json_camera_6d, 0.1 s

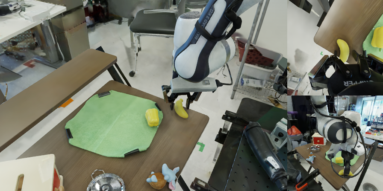R 132 40 880, 0 77 64, -100 6 -8, 55. Camera 620, 0 -77 -64
{"arm": {"position": [0.132, 0.040, 0.880], "rotation": [0.096, 0.641, -0.761, -0.995, 0.060, -0.075], "gripper": 0.055}}

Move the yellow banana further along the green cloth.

{"arm": {"position": [0.131, 0.041, 0.883], "rotation": [0.081, 0.641, -0.763, -0.997, 0.052, -0.063], "gripper": 0.055}}
